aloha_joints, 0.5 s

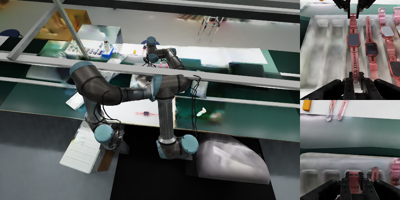R joints 105 -44 62 -117 -91 -170, 759 54 95, 15 2 -99, 8 -100 -1, 24. L joints 46 -74 118 -150 -72 -227, 555 36 93, 40 3 -91, 8 -100 0, 18. Camera -159 -21 1058, 47 3 -88, 10 -99 2
[0.795, -1.294, 2.055, -2.612, -1.261, -3.955, 0.20, 1.831, -0.764, 1.081, -2.041, -1.592, -2.963, 0.28]

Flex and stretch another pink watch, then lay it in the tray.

[0.795, -1.277, 2.065, -2.636, -1.262, -3.954, 0.00, 1.831, -0.757, 1.095, -2.059, -1.593, -2.963, 0.00]
